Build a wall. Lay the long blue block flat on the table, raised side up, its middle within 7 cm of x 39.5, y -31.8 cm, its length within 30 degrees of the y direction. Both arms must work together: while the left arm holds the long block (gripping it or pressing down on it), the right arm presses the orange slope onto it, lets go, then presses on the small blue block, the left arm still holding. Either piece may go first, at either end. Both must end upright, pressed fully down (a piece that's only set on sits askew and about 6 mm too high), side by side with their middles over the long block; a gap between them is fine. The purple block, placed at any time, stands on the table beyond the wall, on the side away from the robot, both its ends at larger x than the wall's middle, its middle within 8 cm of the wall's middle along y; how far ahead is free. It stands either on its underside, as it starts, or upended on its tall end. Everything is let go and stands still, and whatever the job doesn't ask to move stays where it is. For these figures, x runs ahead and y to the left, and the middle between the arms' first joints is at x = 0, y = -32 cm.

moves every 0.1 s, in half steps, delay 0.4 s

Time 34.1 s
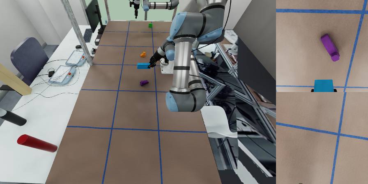C555 R490693720488599503489496599088 L523694465450586503496500400032

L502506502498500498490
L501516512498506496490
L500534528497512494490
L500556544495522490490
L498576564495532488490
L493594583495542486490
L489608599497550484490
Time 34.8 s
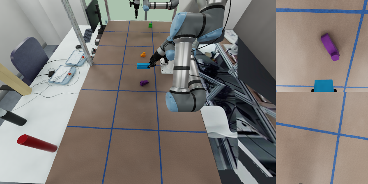C555 R490693720488599503489496599088 L523694465450587502495500400032

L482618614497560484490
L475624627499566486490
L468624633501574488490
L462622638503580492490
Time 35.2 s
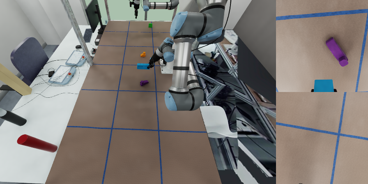C555 R490693720488599503489496599088 L523703472455589506484499401032

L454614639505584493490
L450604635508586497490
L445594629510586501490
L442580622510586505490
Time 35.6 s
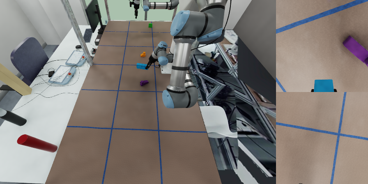C555 R490693720488599503489496599088 L520717486463592516459499409032

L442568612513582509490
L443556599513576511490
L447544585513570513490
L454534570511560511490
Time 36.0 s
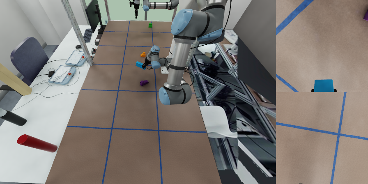C555 R490693720488599503489496599088 L514730502473592530430503429032

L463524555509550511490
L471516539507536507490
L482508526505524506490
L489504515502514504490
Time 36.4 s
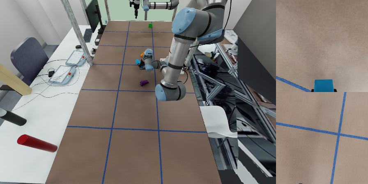C555 R490693720488599503489496599088 L507738515481589542411503455032

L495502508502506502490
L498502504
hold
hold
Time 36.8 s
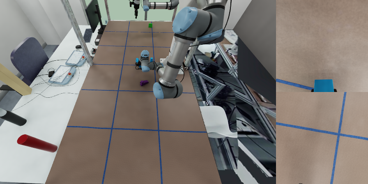C555 R490693720488599503489496599088 L504740520486587547404500471032

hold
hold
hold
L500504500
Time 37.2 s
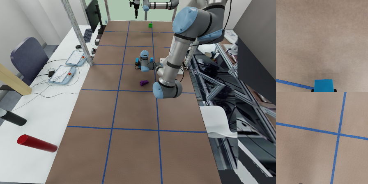C555 R490693720488599503489496599088 L503740520486587548404500472032

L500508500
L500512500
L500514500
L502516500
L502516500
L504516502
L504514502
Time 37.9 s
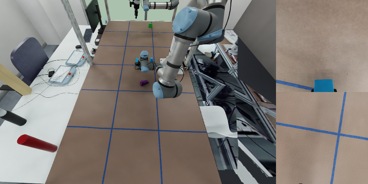C555 R490693720488599503489496599088 L503741521486586548404500472032

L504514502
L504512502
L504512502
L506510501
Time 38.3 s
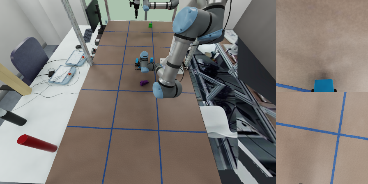C555 R490693720488599503489496599088 L503743520486586548404500472032

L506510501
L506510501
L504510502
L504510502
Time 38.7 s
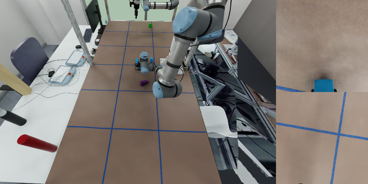C555 R490693720488599503489496599088 L503744520486586548404500472032

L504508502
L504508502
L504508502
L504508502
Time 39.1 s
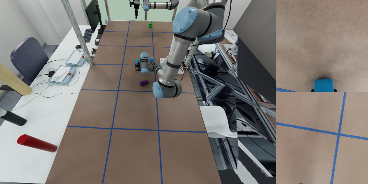C555 R490693720488599503489496599088 L503745520486586548404500472032

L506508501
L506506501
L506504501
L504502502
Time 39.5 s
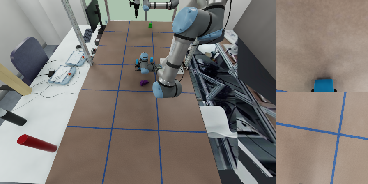C555 R490693720488599503489496599088 L503746520486586548404500472032

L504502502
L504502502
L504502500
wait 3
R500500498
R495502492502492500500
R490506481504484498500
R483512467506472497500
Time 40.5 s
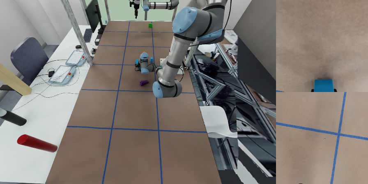C555 R490693720488599503489496599088 L503746521486586548404500472032

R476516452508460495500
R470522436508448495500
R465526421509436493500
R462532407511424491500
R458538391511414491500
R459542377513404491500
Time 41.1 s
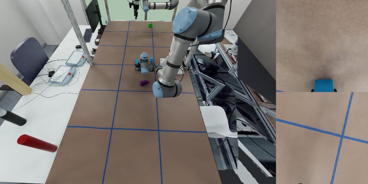C555 R488694716489599504479494598088 L503746521486586548404500472032

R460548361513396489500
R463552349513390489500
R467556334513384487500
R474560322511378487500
